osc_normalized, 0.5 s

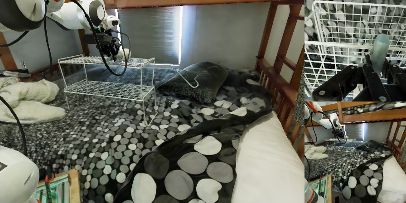R 398 596 608, 21 28 -94, -78 63 2, 20. Camera 235 -350 846, 33 81 -48, 92 -40 -5

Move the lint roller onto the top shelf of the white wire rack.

[-0.001, 0.001, -0.003, -0.004, -0.006, -0.006, -0.27]
